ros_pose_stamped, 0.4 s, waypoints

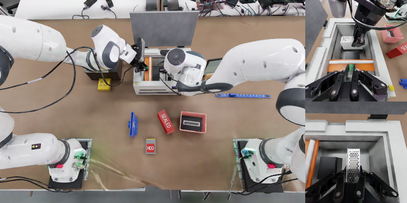R 461 -56 88, 32 -2 -95, -1 -100 2, 41. L 470 93 132, 0 -53 -85, -100 1 0, 14. Camera -14 35 938, 32 2 -95, 0 -100 -2
right_pose: {position: {x: 0.4605, y: -0.0560, z: 0.0884}, orientation: {x: 0.986, y: -0.003, z: 0.164, w: 0.010}}
right_gripper: {position: 0.0408}
left_pose: {position: {x: 0.4696, y: 0.0935, z: 0.1318}, orientation: {x: 0.675, y: -0.684, z: 0.197, w: 0.196}}
left_gripper: {position: 0.0143}

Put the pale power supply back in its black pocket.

right_pose: {position: {x: 0.4621, y: -0.0546, z: 0.0813}, orientation: {x: 0.985, y: -0.004, z: 0.173, w: 0.004}}
right_gripper: {position: 0.0013}
left_gripper: {position: 0.0000}
